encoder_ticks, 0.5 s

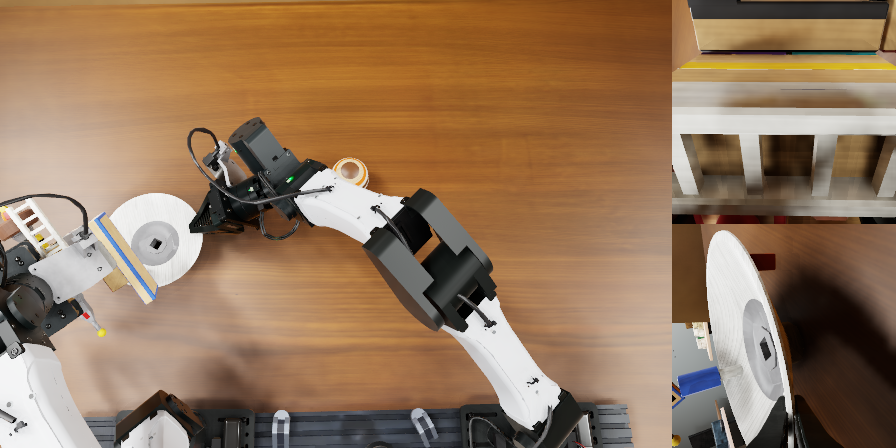R joints 44 143 100 -5 -51 49, 311 248 42, -26 85 -47, 12 -45 -88, 4. L joints 40 57 55 -57 1 94, 192 404 195, 40 29 -87, -72 -49 -50, 63. Camera 33 30 903, 31 0 -95, -2 -100 0
2552,3676,3190,1987,1469,2601,4,2506,2700,2671,1397,2056,3116,63

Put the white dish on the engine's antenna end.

2475,3556,3122,1834,1415,2363,0,2506,2700,2671,1397,2056,3116,53
